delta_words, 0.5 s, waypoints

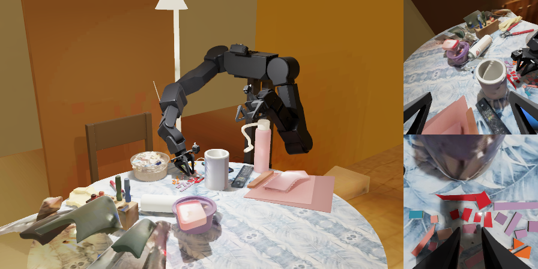R -52 782 1644, 42 86 -28, -56 0 -83, 27. L 187 527 1645, -62 39 -68, -61 31 73, 99. Camera 811, 0 34 94, 100 0 0

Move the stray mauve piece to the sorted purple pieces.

R left 1 down 4 away 2 tipaway 1 tipleft 1 open 1
